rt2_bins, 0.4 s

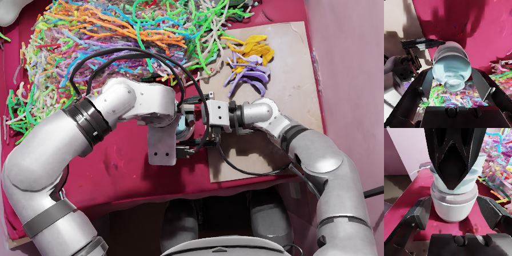R 264 57 47, 3 98 -19, 100 -3 0, 79. L 263 76 96, 0 2 -100, 14 99 2, 68. Camera 156 -17 718, 14 8 -99, -10 -99 -10

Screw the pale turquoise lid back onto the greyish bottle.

0 129 128 128 128 128 128 134 129 129 128 128 128 68 50
